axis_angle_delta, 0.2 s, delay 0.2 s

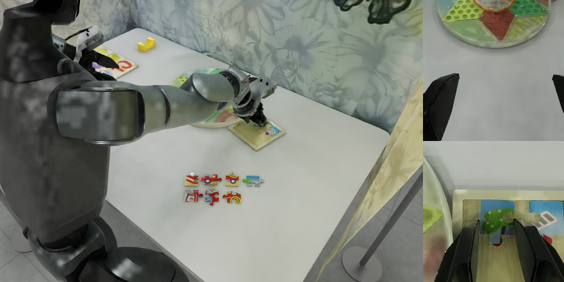R 433 -126 14, 55 -11 -83, -21 -98 0, 28. L 234 187 127, 65 -48 -58, -59 -81 1, 81. Camera -156 -451 579, 55 46 -70, 64 -77 0

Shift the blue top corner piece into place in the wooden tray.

right position: 0.1 0.0 0.1; rotation: -0.27 0.94 0.20 1.0; gripper: 4.3
left position: 0.0 0.0 0.0; gripper: 8.2
